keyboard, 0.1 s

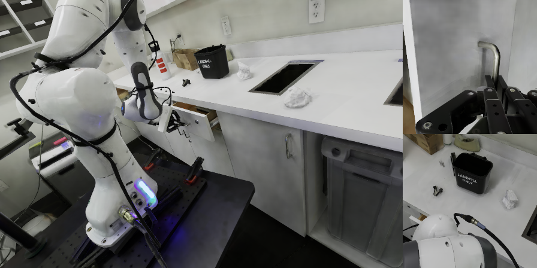R -274 505 982, 55 69 46, -52 72 -46, 9. Camera 373, -16 52 84, 96 30 0

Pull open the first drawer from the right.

> a13 s12 x9
